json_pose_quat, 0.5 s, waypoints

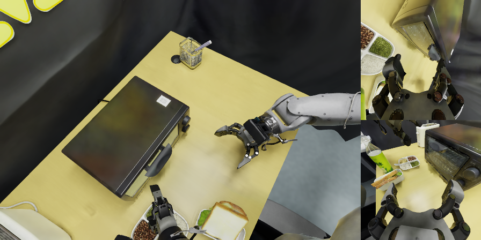R 314 -156 166, 45 86 -24, 88 -47 -1, 119. L 401 80 197, 69 -33 -64, 44 -51 74, 83. Camera 327 67 765, 25 -36 -90, -83 -56 0
{"right": {"position": [0.314, -0.156, 0.166], "rotation": [0.321, -0.675, -0.403, -0.528], "gripper": 0.119}, "left": {"position": [0.401, 0.080, 0.197], "rotation": [0.323, 0.827, 0.373, 0.271], "gripper": 0.083}}

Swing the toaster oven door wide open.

{"right": {"rotation": [0.321, -0.675, -0.403, -0.527], "gripper": 0.121}, "left": {"position": [0.417, 0.031, 0.188], "rotation": [0.263, 0.802, 0.495, 0.205], "gripper": 0.084}}
